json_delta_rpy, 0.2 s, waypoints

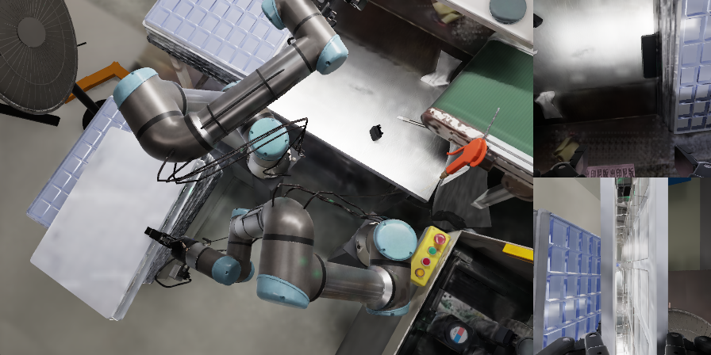R -431 337 77, -21 88 -43, -10 42 90, 50. L 382 292 437, 49 1 -87, -1 100 1, 88. Camera -326 -33 1478, 18 15 -97, 64 -77 0

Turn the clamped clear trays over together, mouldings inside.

{"right": {"position": {"x": -32.3, "y": -34.3, "z": 70.0}, "rotation": {"roll": -9.8, "pitch": -2.1, "yaw": 2.9}, "grip": 0.11}}
